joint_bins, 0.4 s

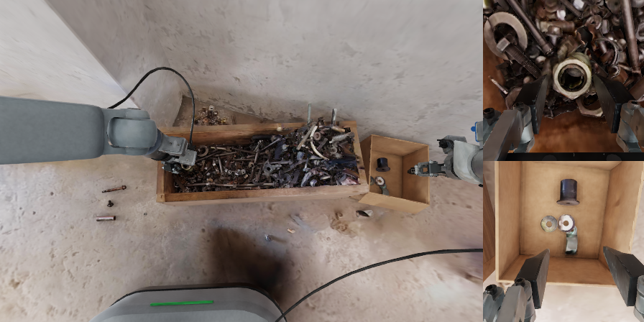R joints 2 7 -73 66 84 -41 -13, 351 -695 221, 15 -11 -98, -11 -99 9, 51. L joints -19 -76 103 -78 -49 28 24, 433 21 132, 2 -14 -99, -97 22 -5, 42. Camera 227 -158 868, 27 -1 -96, -5 -100 0

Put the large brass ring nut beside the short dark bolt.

128 128 128 128 128 128 128 130 128 128 128 128 128 128 129 63
